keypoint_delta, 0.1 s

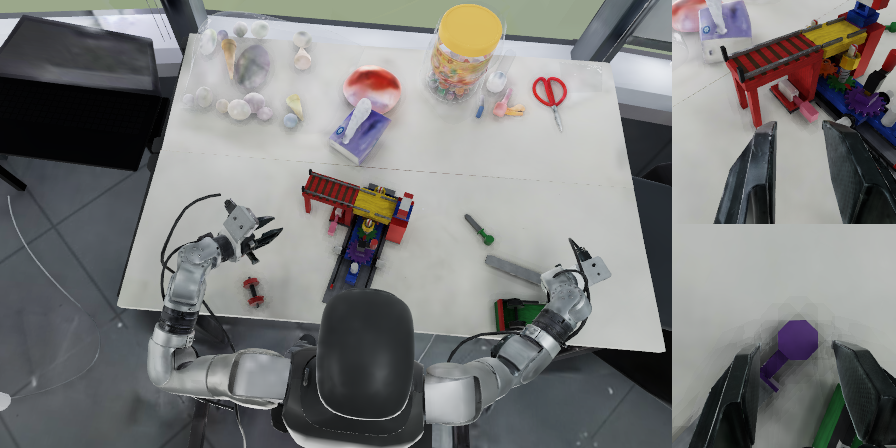R 518 964 258, 50 85 18, 37 -2 -93, 41. L -110 835 347, 73 38 56, 61 0 -79, 25. Camera 993, 2 92 39, 100 -2 0

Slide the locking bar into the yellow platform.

R503507500503500495499500504 L500500500
